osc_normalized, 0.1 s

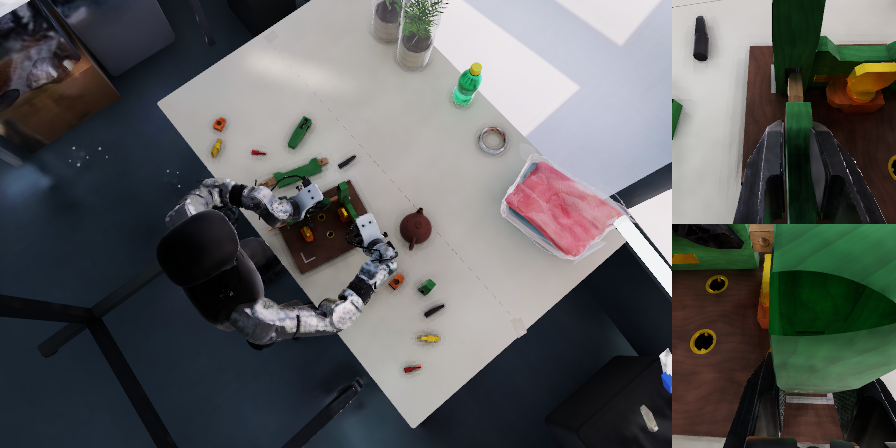R 348 -59 30, 14 78 -60, 98 -19 -1, 26. L 311 47 47, 78 -16 -60, -20 -98 0, 14. Camera 107 -282 1257, 15 21 -97, 79 -61 -1

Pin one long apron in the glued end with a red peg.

[0.002, -0.003, 0.001, 0.000, 0.000, 0.000, 1.00, 0.013, -0.001, 0.000, 0.000, 0.000, 0.000, 1.00]
